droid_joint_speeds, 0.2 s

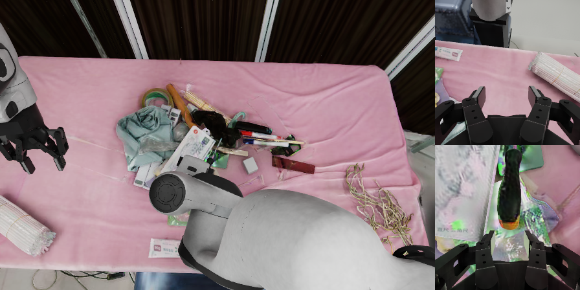R joints 22 24 15 -134 -46 158 50, 411 74 40, 20 -7 -98, -29 -96 0, 41. L joints 13 12 6 -113 3 90 142, 407 409 233, -56 -12 -82, -20 98 0, 59. Camera 252 5 859, 36 2 -93, 8 -100 1

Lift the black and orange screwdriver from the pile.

[0.57, -0.10, -0.44, 0.02, -1.12, -0.23, 1.33, 0.52, 0.00, 0.00, 0.00, 0.00, 0.00, 0.00, 0.00, 0.30]
